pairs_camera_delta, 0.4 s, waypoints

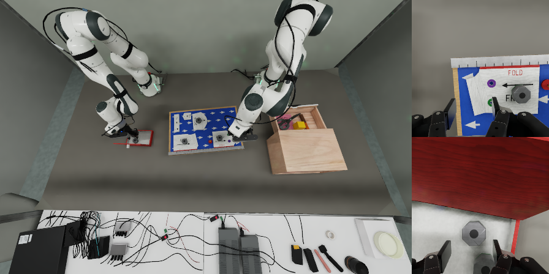R -571 5 1089, 7 51 86, -99 15 -1, 60. L 193 -12 848, 4 35 94, -100 7 1, 53. Camera 1054, -4 -33 -94

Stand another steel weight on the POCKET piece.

R: position x=-1 y=+8 z=+2 rotation rx=-0.4 ry=+0.3 rz=-0.3 grip=+1 | L: position x=+141 y=-49 z=-59 rotation rx=+0.8 ry=+0.4 rz=-0.7 grip=-1
